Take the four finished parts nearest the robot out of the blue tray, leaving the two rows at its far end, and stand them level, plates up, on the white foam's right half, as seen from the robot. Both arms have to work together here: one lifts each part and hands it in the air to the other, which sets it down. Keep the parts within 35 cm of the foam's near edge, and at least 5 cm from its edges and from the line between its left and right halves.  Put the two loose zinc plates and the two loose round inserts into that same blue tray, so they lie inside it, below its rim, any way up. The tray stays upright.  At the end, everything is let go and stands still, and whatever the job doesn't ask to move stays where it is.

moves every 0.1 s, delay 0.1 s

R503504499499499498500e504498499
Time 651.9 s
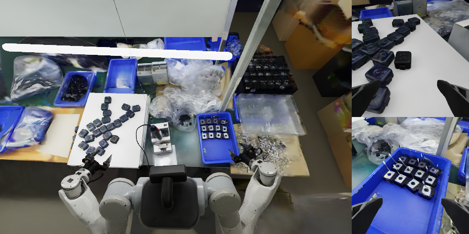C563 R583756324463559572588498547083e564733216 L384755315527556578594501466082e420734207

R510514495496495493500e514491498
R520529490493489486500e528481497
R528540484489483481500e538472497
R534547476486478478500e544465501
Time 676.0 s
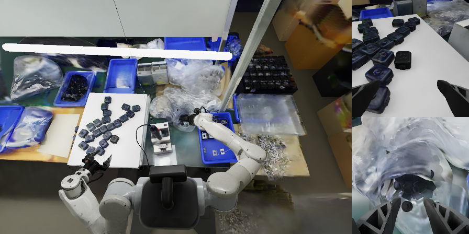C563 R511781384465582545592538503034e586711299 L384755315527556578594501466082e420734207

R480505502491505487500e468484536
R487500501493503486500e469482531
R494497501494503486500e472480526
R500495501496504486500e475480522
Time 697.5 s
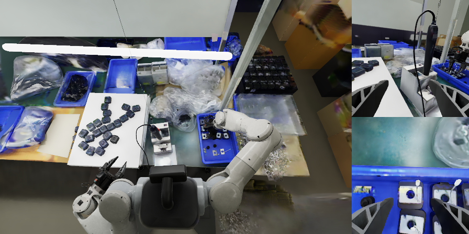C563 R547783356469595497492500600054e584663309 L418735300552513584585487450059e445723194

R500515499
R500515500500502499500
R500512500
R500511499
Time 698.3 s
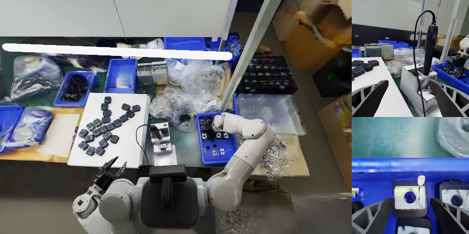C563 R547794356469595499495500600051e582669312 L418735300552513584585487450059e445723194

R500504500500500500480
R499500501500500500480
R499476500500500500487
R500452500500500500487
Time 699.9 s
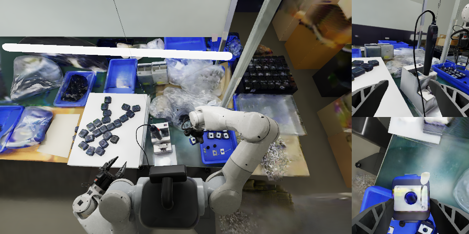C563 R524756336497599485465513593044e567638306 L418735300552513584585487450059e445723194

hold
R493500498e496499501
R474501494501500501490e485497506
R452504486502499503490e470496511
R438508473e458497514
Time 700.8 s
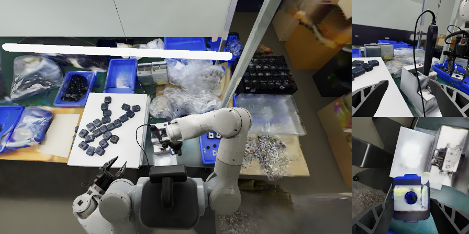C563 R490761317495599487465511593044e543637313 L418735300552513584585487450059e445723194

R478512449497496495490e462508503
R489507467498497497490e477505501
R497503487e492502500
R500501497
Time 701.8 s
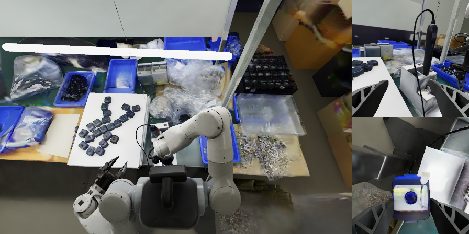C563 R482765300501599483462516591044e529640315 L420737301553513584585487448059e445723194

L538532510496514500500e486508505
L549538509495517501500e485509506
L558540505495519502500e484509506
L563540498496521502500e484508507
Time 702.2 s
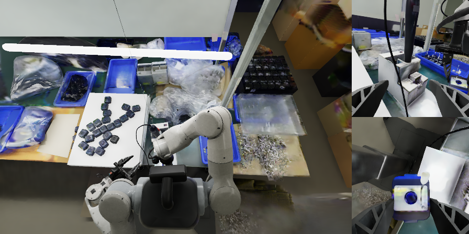C563 R482765300501599483462516591044e529640315 L438751304570520569572485432059e440726196

L564537492497522503500e484508507
L560533486497521503500e485507507
L551527483498519503500e487506506
L537520485499515503500e490505505
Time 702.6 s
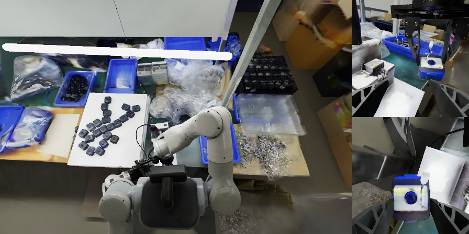C563 R482765300501599483462516591044e529640315 L464767299586527543548484414059e434729198

L522511490500509502500e494503503
L508504496500503500500e498501501
L501502499
hold
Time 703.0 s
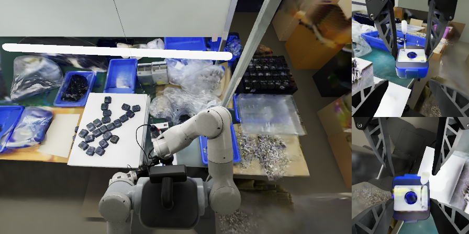C563 R482765300501599483462516591044e529640315 L472771296590528533538484409059e431730200

hold
hold
L506496503
L514490506
L517487507e486497499
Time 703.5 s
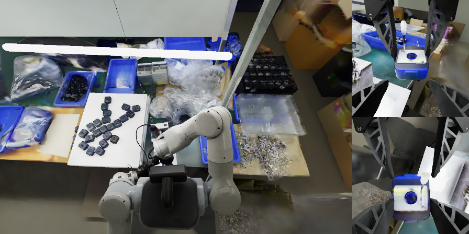C563 R482765300501599483462516591044e529640315 L474770296590529533539484409059e431730200

L517487507e481496499
L510493502500501501471
L503497501500501501471
L500500500500500500485
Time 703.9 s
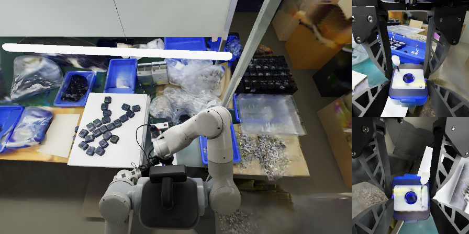C563 R482765300501599483462516591044e529640315 L479766298590529533538484409045e427729200

L500500500500500500487
L500500500500500500487
L500500500500500500487
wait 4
R500499500500500500519
R500499500500500500519
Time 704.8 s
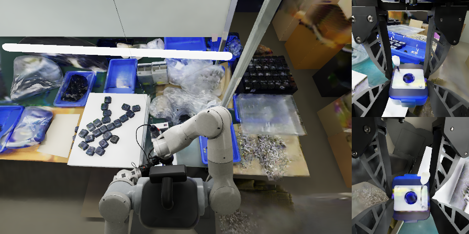C563 R482765300501599483462516591047e529639314 L479766298590529533538484409044e427728199

R500479504500500500512 L481487493
R499459508 L462474486e474476487
R513458521503503503493 L454471495504493500490e481472482
R531465528503506505493 L454472506508486499490
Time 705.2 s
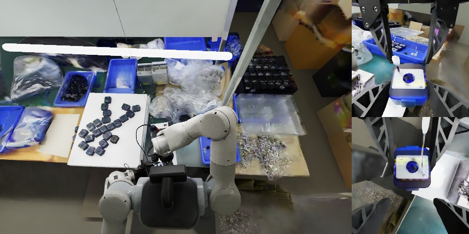C563 R483755302501599483462516591060e535634310 L469758296590527535540485410044e423724196

R539469529502508505500 L453472509508484497490
R539470529502509505500 L452471509508484497490e507484488
R539469529503509505500 L452472509509484498490e504485490
R538469529503508505500 L452473509508485498490
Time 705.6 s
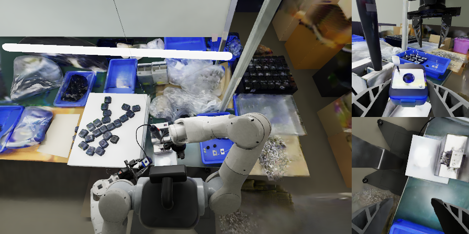C563 R499742313493599486471511595055e557627300 L449745300580517558559494420044e426716190

R538469529502508505500 L452472510507486498490
R538469531502509505500 L452472509506488498490
R538468532503509506500 L457471508503494499490e480496502
R538468532503509506500 L462472507e467493504
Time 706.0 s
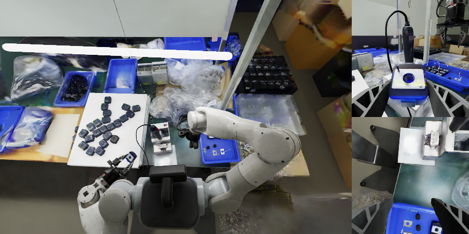C563 R515729324485598489481508598055e573626287 L429732304568508573573499432044e426715189

R522481520503506503500 L479485504
R506494508502502501500 L494498500
L499501499
hold
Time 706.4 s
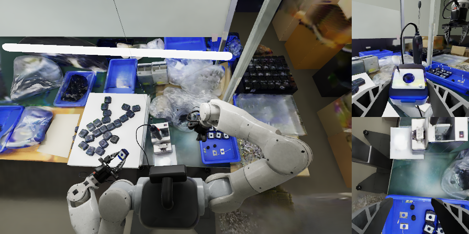C563 R523723331480598493487504599055e580627280 L422727305568508573573499432044e419714191

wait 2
L498502505500499499490e499504502
L495510517498496498490e496513509
L492521535495493496490e492524518
L492531549492491495490e488533527
L493539560489490496490e485537536
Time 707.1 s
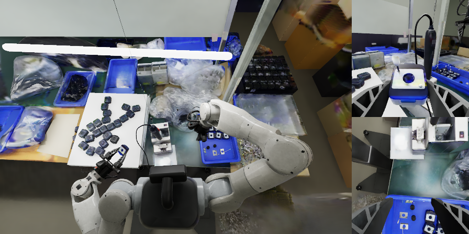C563 R523723331480598493487505599055e580627280 L419734316562510578578492438044e417720196

L494544567487489499490e483538544
L496547570486490503490e483535550
L496546567486490508490e483529553
L493541562487490512490e484522553
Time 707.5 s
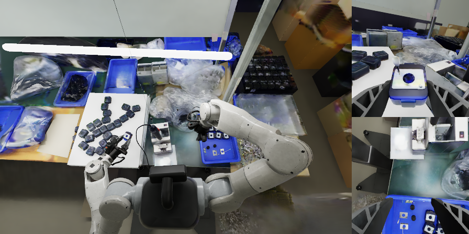C563 R523723331480598493487505599055e580627280 L417754344548528583588483455044e410735215

L491532553488492514490e485516550
L487523543490493515490e487509543
L487514532494494513490e490505532
L491507518497496508490e494502519
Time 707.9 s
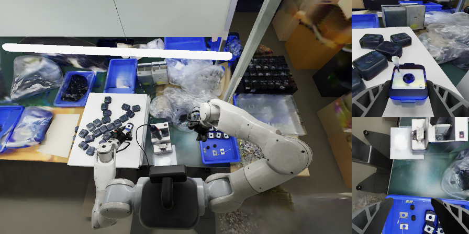C563 R523723331480598493487504599055e580627280 L412767364530550582595496468044e404741233

L497502507499498503490e498500507
L499500502
hold
hold
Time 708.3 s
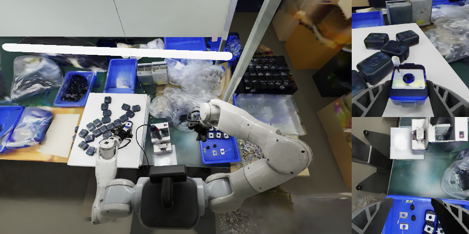C563 R523723331480598493487504599055e580627281 L411768367525553581596500471044e403741237

hold
R501503504500501501500e500501503
R504513515499502503500e499505512
R509529528499504505500e497510524
R517546537499506506500e496516533
R527560540499507506500e495523540
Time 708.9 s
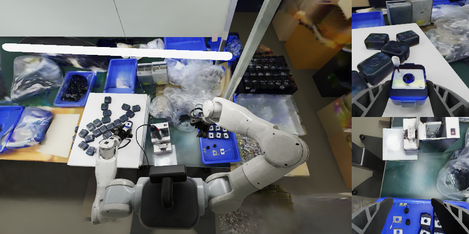C563 R525730340474596494490503599055e579631287 L410768367525553581596500471044e403741237

R538572538499508504500e494530542
R547578531499508502500e494535541
R553579521500507500500e494538537
R555574512501506498500e495538531
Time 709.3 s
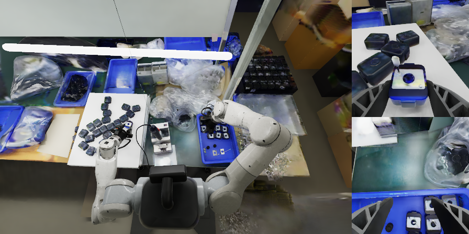C563 R540759355466594499500501600055e577642302 L410768368525553581596500471044e403741237

R550563503500504497500e496535525
R539548498500502497500e496529518
R524529497e497518510
R509512497e499508504
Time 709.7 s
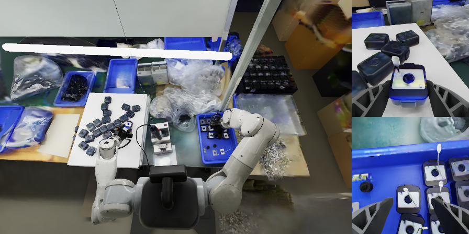C563 R558781357469595502505500600055e576654311 L410768368525553581596500471044e403741237

R502503500
hold
hold
hold
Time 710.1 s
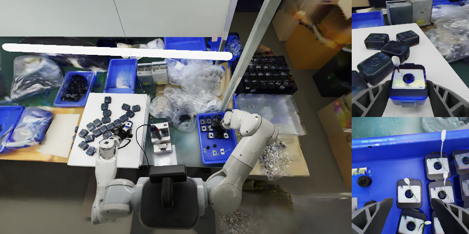C563 R560783357469595502505500600055e576656312 L410768368525553581596500471044e403741237

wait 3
R499506500 L500503500
R499512500 L500506500
R500515499500499500500 L500507500
R500515500 L500507500
R500512500 L500506500
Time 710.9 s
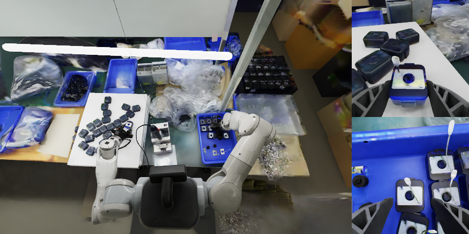C563 R560788357469595502504500600055e576659314 L411770368525552581596500471044e403741237

R499510500 L499503499500500500516
R499510500 L499501499500500500516
R500513500500499500494 L499499496500500500511
R500514500500499500494 L498496493
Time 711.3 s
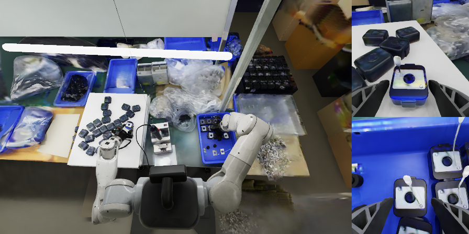C563 R560792357469595502504500600053e575663315 L410771367525553581596500471058e404741237

R500510500 L499496494
R499504500500500500480 L499496494
R499500501500500500480 L498495492
R499476500500500500487 L493484475
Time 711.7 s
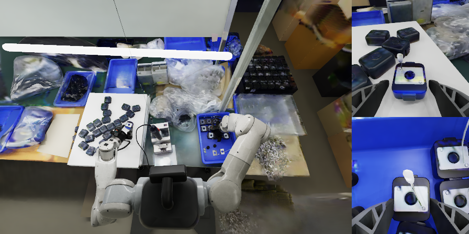C563 R560795357469595501504500600044e574664316 L409769365525552582596500471058e403740233

R500452500500500500487 L489473459
R484452491499494496487 L500469454501508498500
R468463478498487492490 L512469454502516496500
R459468470496484491490 L513470454502517495500
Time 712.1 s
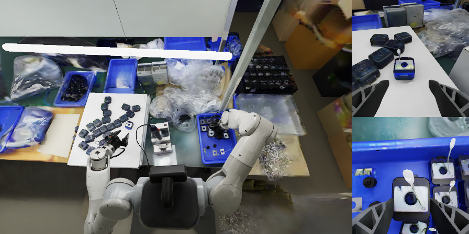C563 R556780354474597498497502600044e572652312 L409758349533551579593497463058e402734221

R461468470496484491490 L513471454501517495500
R460468470497484491490 L513471454501517495500
R460468471497484491490 L513471454502517495500
R460468471496484491490 L513471453502517495500
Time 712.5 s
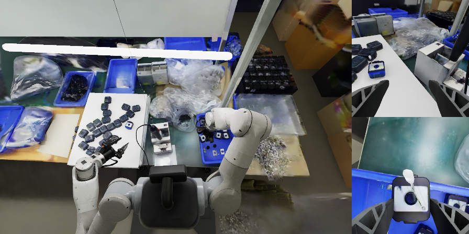C563 R539768342490599488475509596044e559637309 L415745329557545569579490440058e400724209

R461469471497485491490 L513471453502516495500
R461469471499492495490 L513471454502516494500
R460468471 L513471454502517494500
R478481483 L506485474501509498500e496480489
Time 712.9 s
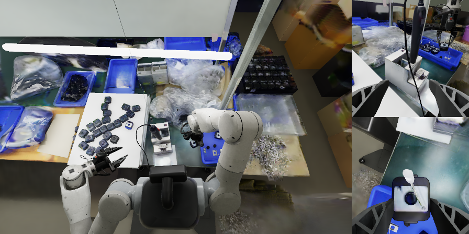C563 R523755330501599484462516591044e547627304 L421732309577536552560486421058e401717202

R494494495 L499498494e495485494
L500501499
hold
hold
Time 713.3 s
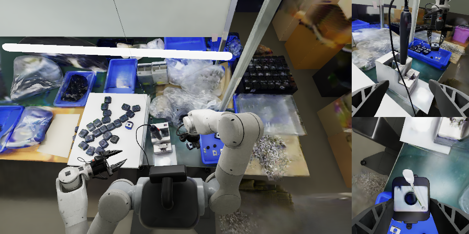C563 R519752327501599484462515591044e544625301 L422730305580535549556486418058e400713200

R490503497e495502503
R464512490501501501490e482507510
R435522475502500502490e467513517
R424528455e458519519
R429527437498498500490e457523518
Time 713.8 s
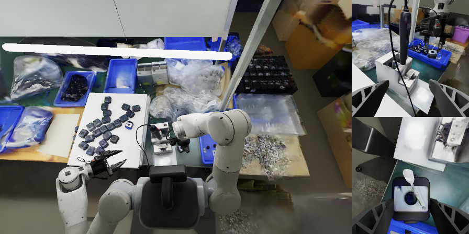C563 R501758321500599487464512593044e536628305 L422730305580536549556486418058e400713200

R447520435496497499490e464522513
R469511452496497499490e477515508
R488504479e491507503
R497501495
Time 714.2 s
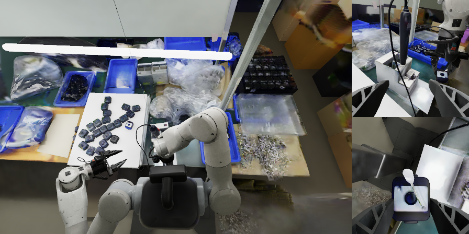C563 R482765301501599484462515591044e523635309 L422730305580536549556486418058e400713200

hold
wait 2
L501506499e502501500
L505519497498500499500e508506498
L513536495497500499500e516511497
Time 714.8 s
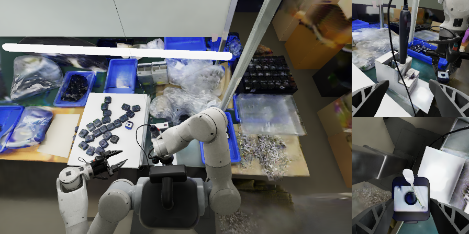C563 R482765300501599483462516591044e523635310 L423732305580536549556486418058e402714200

L523548492498501499500e523516496
L535555490498502498500e529519496
L548555490498504497500e533520498
L559549490500506496500e534520500
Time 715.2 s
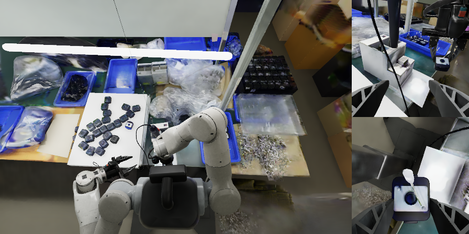C563 R482765300501599483462516591044e523635310 L434753301581537545554482418058e411720198

L566539491502508496500e535518501
L568529492503508496500e533516503
L563518495504508496500e529513504
L550509496504507497500e522510504
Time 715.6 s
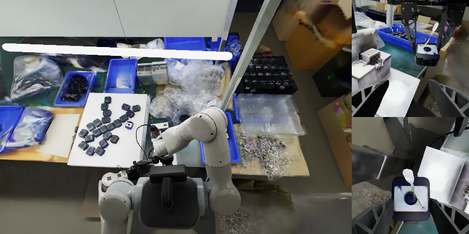C563 R482765300501599483462516591044e523635310 L461769297587532537543482412058e425727199

L530503499503504498500e513506503
L511501500e505502501
L502501500
hold
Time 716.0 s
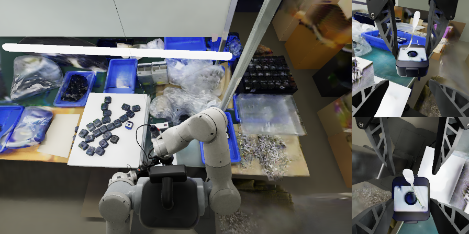C563 R482765300501599483462516591044e523635310 L472771296590529533539484409058e430729199

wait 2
L508496503
L515490506
L517486507e487497500
L517486507e483497500
